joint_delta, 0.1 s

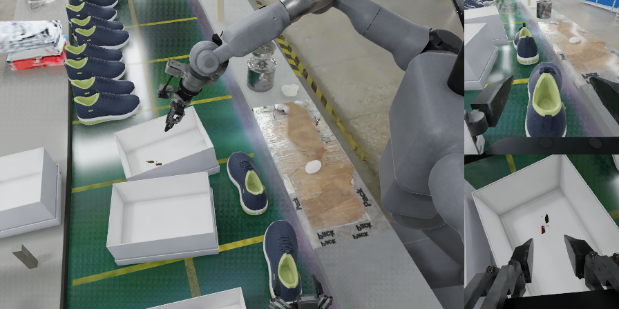R joints -134 -72 80 60 143 -37 22, 748 -98 180, 47 12 -87, 24 -97 0, 39. L joints 43 6 35 -90 -77 -46 69, 282 324 152, 22 -93 -28, -97 -23 0, 88. Camera 367 700 1039, 13 -63 -76, -98 -20 0

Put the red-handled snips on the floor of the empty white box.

R516494477507517505491501 L500500500500500500500501
